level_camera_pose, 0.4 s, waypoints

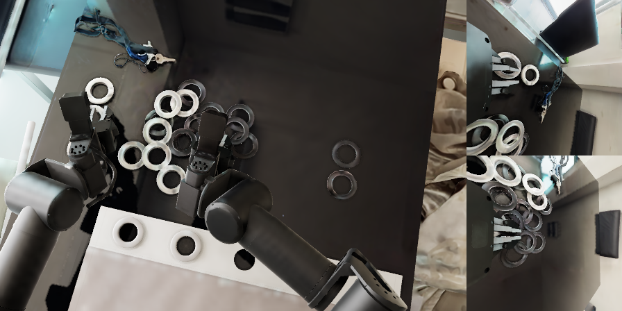R -29 946 281, 18 74 64, 96 0 -27, 10. L -297 938 342, -11 64 76, 99 0 14, 21. Camera 968, 0 97 25, 100 0 0
R493736320518574564596500473010 L426735335489564576599500514021

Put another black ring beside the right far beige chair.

R494736320518574564596500473000 L426734335489564576599500514021
